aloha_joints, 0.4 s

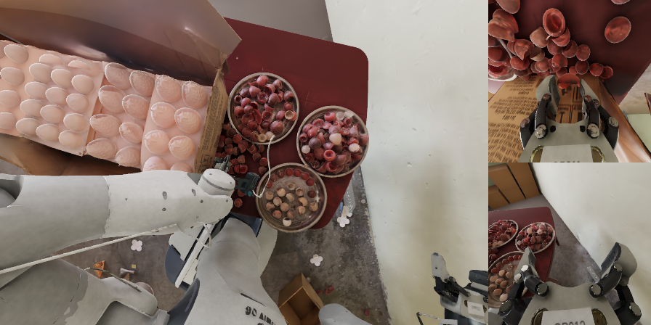R joints -80 -58 121 -130 -35 -8 79, 456 -350 297, 92 25 -29, 25 -97 -2, 126. L joints 136 54 -115 -129 4 -5 -46, 307 247 73, 12 13 -98, -98 -16 -14, 40. Camera 389 200 704, -3 -2 -100, 53 -85 0
[2.375, 0.951, -2.010, -2.260, 0.068, -0.088, -0.797, 0.31, -1.391, -1.005, 2.107, -2.269, -0.605, -0.134, 1.386, 1.00]

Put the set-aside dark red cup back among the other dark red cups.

[2.446, 0.966, -1.999, -2.236, 0.100, -0.041, -0.768, 0.30, -1.391, -1.005, 2.107, -2.269, -0.605, -0.134, 1.386, 1.00]
